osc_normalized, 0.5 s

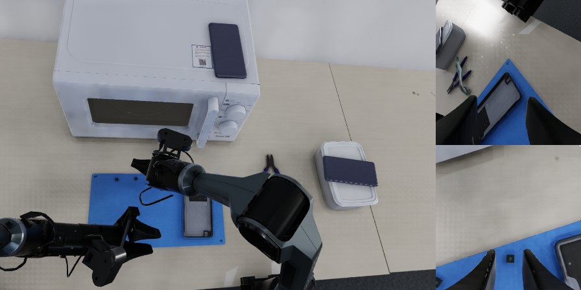R 303 -79 40, 34 -10 -94, -34 -94 -2, 22. L 122 -34 111, 0 -90 -44, -54 37 -76, 41. Camera -5 -10 867, 41 -22 -88, -8 -98 21

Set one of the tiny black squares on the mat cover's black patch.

[-0.002, -0.004, -0.076, 0.002, -0.007, -0.032, 0.58, 0.000, 0.000, 0.000, 0.000, 0.000, 0.000, 0.15]
